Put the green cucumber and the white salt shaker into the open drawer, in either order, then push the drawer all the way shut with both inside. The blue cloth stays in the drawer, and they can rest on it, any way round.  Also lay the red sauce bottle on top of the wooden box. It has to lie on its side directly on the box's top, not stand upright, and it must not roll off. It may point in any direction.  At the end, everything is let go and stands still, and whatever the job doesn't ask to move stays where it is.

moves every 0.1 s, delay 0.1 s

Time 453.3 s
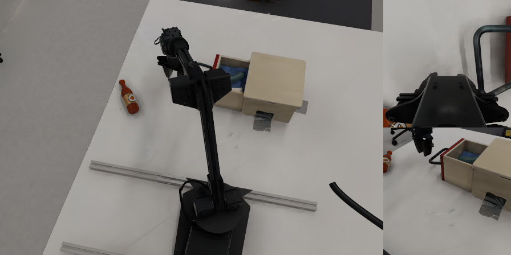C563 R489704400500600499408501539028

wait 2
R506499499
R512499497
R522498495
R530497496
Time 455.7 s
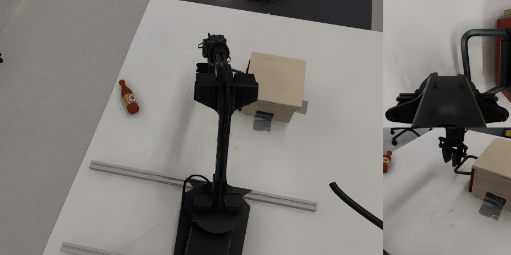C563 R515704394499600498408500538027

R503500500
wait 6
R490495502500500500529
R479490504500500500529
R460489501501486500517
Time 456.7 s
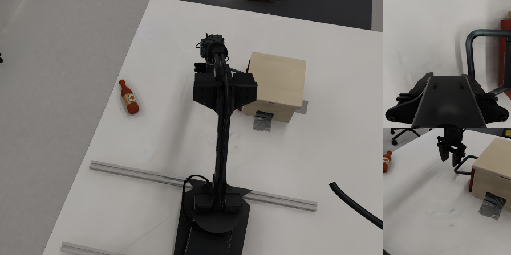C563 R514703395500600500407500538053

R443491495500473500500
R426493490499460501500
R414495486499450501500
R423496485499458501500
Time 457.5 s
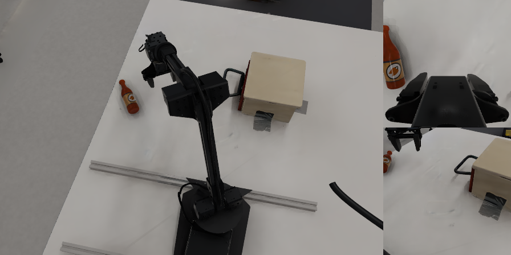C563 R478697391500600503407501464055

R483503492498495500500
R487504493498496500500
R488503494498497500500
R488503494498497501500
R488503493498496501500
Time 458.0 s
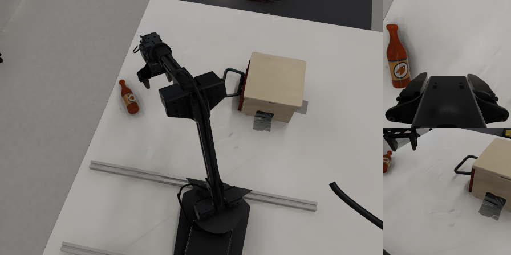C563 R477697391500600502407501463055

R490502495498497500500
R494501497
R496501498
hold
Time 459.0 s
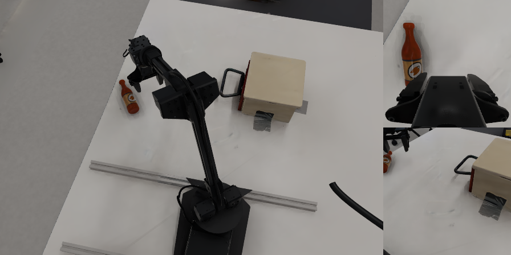C563 R468699388500600501408501461055

R463526488
R475533491
R489529497
R497522500
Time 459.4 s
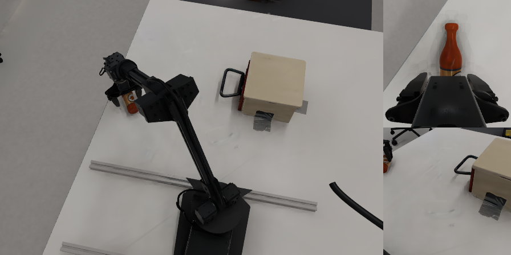C563 R455710382502600498409501458055

R501511502
R501503502
R501501502
R501501502
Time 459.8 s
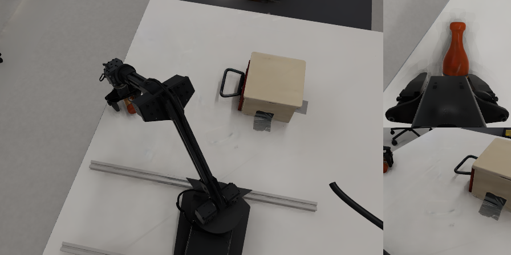C563 R455712383502600499409501458055

R500500503
R500500501
hold
R501501501500500501460
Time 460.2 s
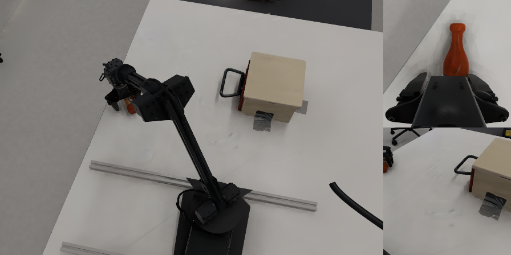C563 R455712383501600499409501458055

R501500501500500500460
R500500501500500500460
R500500499500500500470
R500500499500500500470
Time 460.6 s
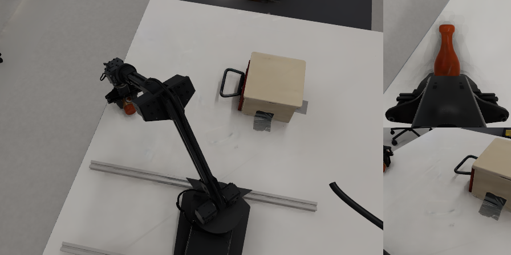C563 R455712383501600500409501459031

R499500500500500500470
R502487500
R504474500
R524463501
R545453502
R561456503
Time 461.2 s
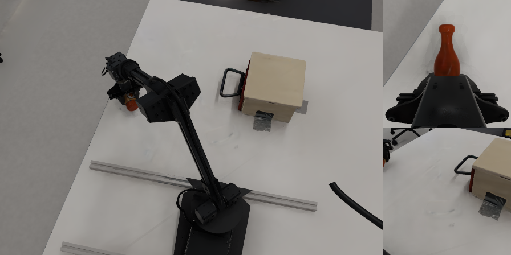C563 R463702383501600500409501458031

R568463504
R572471502
R573475502
R574478501500503500490
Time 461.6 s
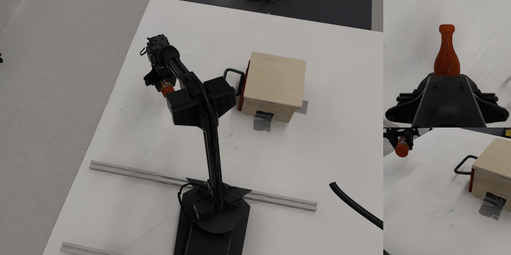C563 R490691385501600500410501457031

R575481500500503500490
R575483500500503501490
R575484499500504501490
R574486499500504501490
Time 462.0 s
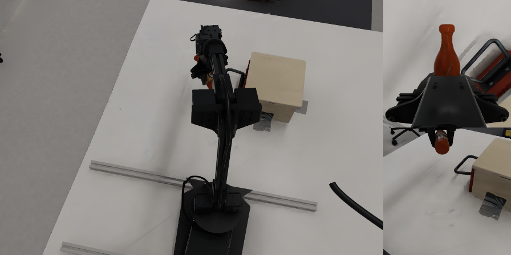C563 R519685385501600498410500457031

R575486500501503500490
R573492500500503500490
R570497499500503501490
R553510498499503501490
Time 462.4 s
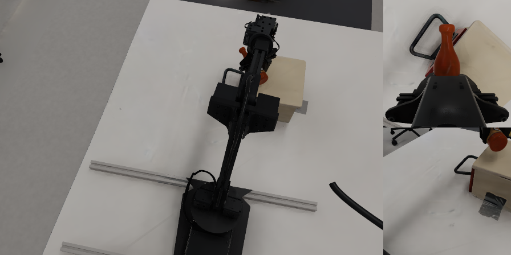C563 R548680386502600501410502457031

R537517498499503501490
R518517499
R505514499
R499507501
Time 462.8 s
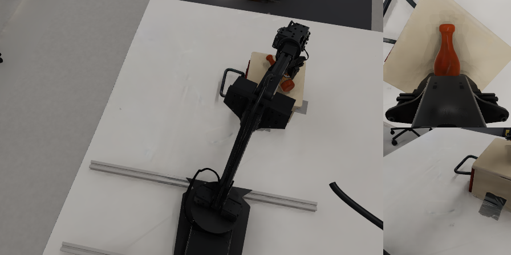C563 R559685385501600499407501462031

R498502500
hold
hold
hold
hold
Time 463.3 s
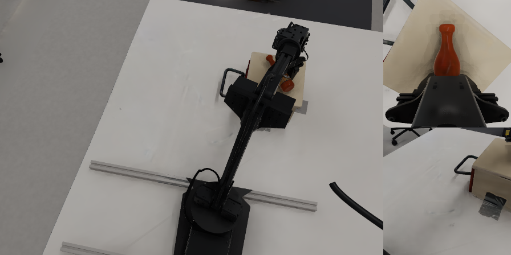C563 R559686385501600499408500462031

hold
R500501500500500500526
R500501500500500500526
R500500500500500500521
hold
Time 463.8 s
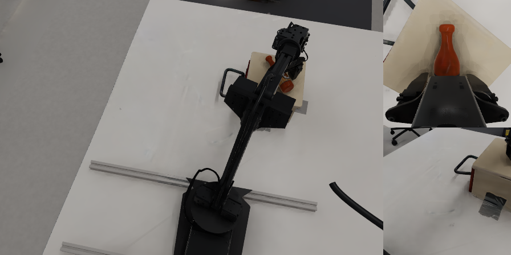C563 R559686385500600499408500462055

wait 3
R500490500
R500481500
R496474499
R491471498
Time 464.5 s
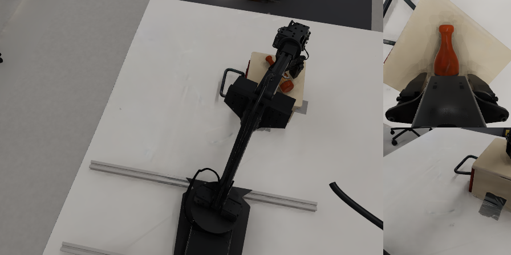C563 R559684384500600498408499462055

R474472493
R459478489
R454485487
R457490489
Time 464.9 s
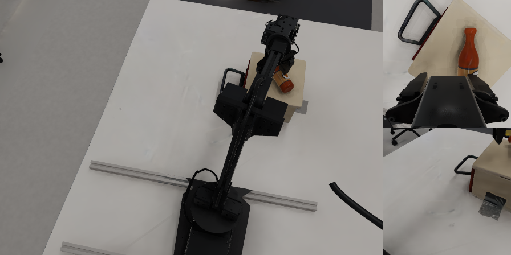C563 R546676381500600498408499461055

R469493491
R479494494
R490496497
R497496499
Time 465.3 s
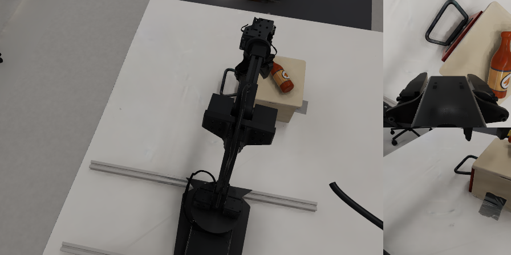C563 R537675378499600497408498460055

R499497500
R499497500
R500496500
R500496500
R500498500
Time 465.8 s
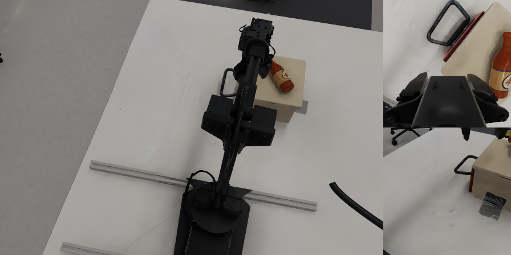C563 R537675378500600498408499460055

hold
hold
hold
hold
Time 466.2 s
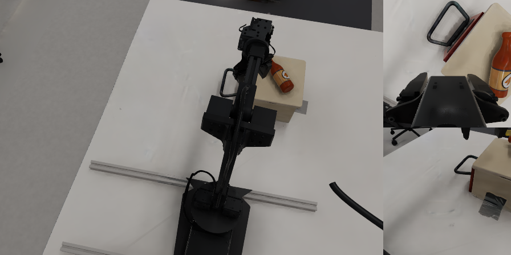C563 R536674378500600498408499460055

hold
hold
hold
hold
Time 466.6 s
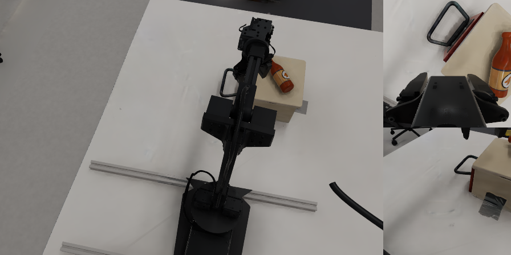C563 R536674378500600498408499460055

hold
hold
hold
hold
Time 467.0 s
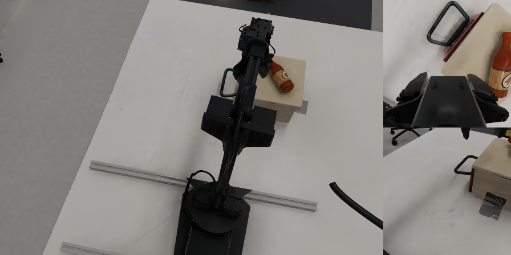C563 R536674378500600498408499461055

done
